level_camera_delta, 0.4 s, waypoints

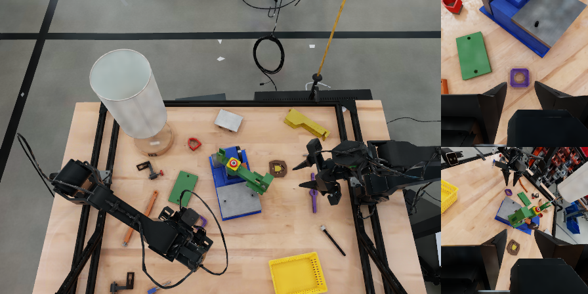R 216 836 273, -75 66 2, -41 -49 77, 45. L -98 997 164, 30 87 40, 80 0 -60, 45. Camera 1049, -1 92 40, 100 1 0

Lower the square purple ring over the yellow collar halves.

R500500500500499499499 L499502497501500499501
